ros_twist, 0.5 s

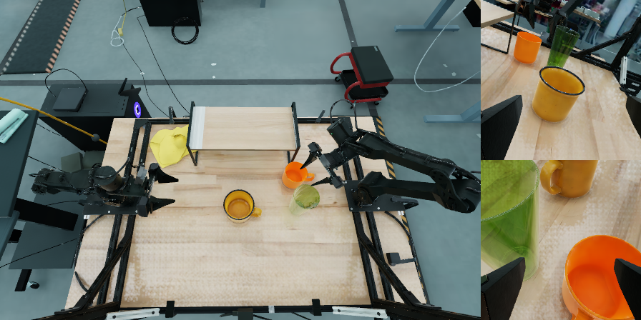R 52 -232 125, -32 73 -60, 91 42 3, 68. L -18 231 188, -4 -98 -17, -94 -2 35, 80. Camera -255 19 914, 43 -1 -90, -1 -100 0

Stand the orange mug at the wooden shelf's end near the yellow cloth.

right_twist: {linear: {x: -0.013, y: 0.024, z: -0.050}, angular: {x: 0.00, y: 0.00, z: -0.01}}
right_gripper: {position: 0.042}
left_twist: {linear: {x: 0.000, y: 0.000, z: 0.000}, angular: {x: 0.00, y: 0.00, z: 0.00}}
left_gripper: {position: 0.080}
